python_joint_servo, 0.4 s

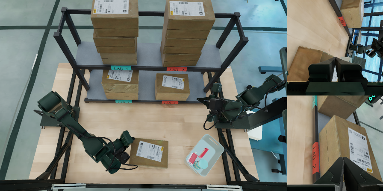R joints 33 31 37 -50 50 -2, 32 -258 225, 42 78 -46, 82 -11 56, 0. L joints -41 105 66 -24 -57 32, -154 78 137, 46 -75 -48, 24 -41 88, 0. Camera -331 45 1028, 43 -2 -90, 0 -100 3
right.servo_j([0.569, 0.546, 0.638, -0.876, 0.865, -0.030])
right.gripper.move(0.000)
left.servo_j([-0.718, 1.833, 1.146, -0.411, -1.001, 0.553])
left.gripper.move(0.000)

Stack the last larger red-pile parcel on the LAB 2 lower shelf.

left.servo_j([-0.944, 1.859, 1.032, -0.354, -1.053, 0.407])
